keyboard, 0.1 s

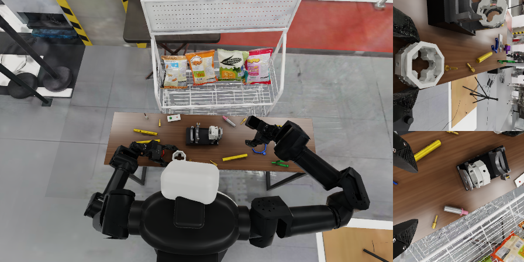R 259 1139 409, -30 89 34, 45 -18 87, 80. L -107 1303 321, 86 50 -9, -11 0 -99, 72. Camera 1327, -1 94 35, 100 1 0

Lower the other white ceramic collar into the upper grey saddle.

L> r9 k2 q1 x42
